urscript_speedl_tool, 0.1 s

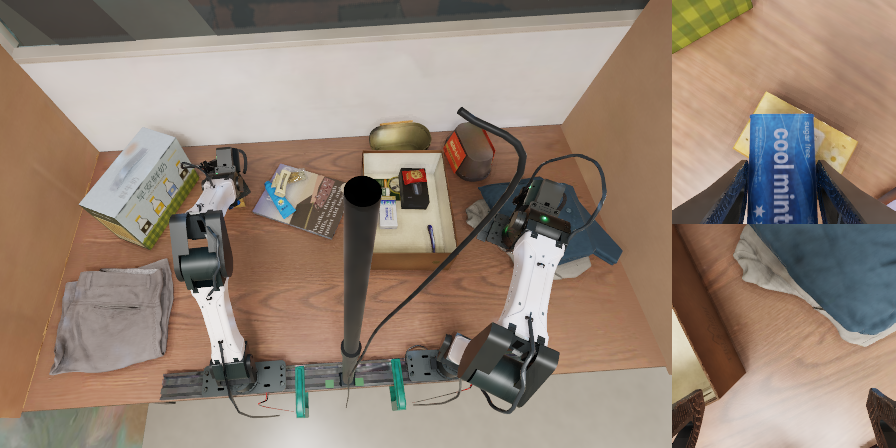R 387 791 378, 18 91 36, 90 0 -44, 92. L -342 938 600, -35 84 41, 80 4 60, 40. Camera 1007, -1 88 47, 100 2 0

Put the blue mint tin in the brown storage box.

speedl(in_tool([0.000, 0.000, 0.000, 0.00, 0.00, 0.00]), a=5) # right
rq_move(3) # right
speedl(in_tool([-0.039, 0.109, -0.142, -0.19, 0.13, 0.08]), a=5) # left
rq_move(157) # left
